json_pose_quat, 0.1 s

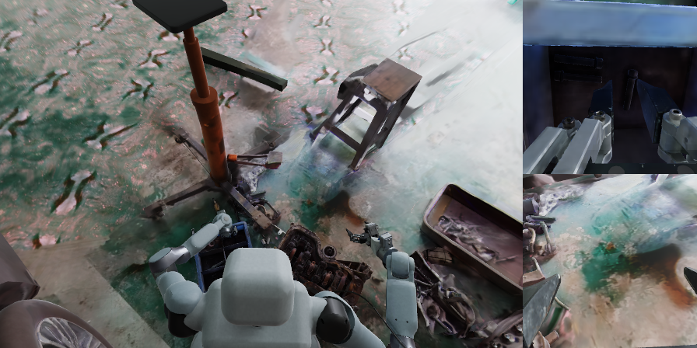R 428 -456 396, 76 29 -58, 38 -93 3, 101. L 479 168 51, 13 -9 -99, 34 -93 13, 21. Camera -86 -3 1631, 54 1 -84, 3 -100 1
{"right": {"position": [0.428, -0.456, 0.396], "rotation": [0.074, -0.870, -0.178, -0.455], "gripper": 0.101}, "left": {"position": [0.479, 0.168, 0.051], "rotation": [0.054, 0.981, 0.176, 0.058], "gripper": 0.021}}

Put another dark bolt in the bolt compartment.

{"left": {"position": [0.472, 0.185, 0.107], "rotation": [0.052, 0.978, 0.194, 0.063]}}
